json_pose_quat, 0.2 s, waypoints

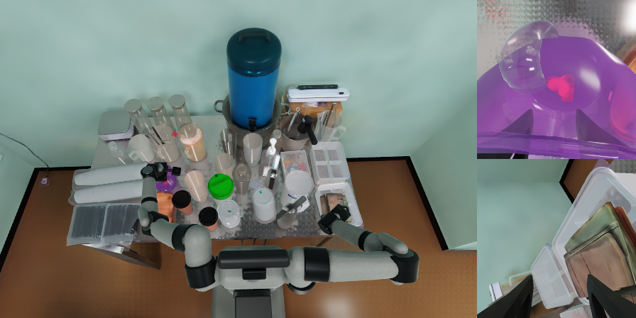R 254 -428 209, 51 -66 -56, -37 41 -83, 47. L 517 442 72, 9 3 -100, -100 2 -9, 38. Camera -102 27 1353, 49 0 -87, -3 -100 -2
{"right": {"position": [0.254, -0.428, 0.209], "rotation": [0.144, -0.302, 0.828, -0.449], "gripper": 0.047}, "left": {"position": [0.517, 0.442, 0.072], "rotation": [0.041, -0.699, 0.713, -0.022], "gripper": 0.038}}

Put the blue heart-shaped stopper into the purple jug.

{"right": {"gripper": 0.048}, "left": {"position": [0.515, 0.441, 0.100], "rotation": [0.043, -0.700, 0.713, -0.017], "gripper": 0.036}}
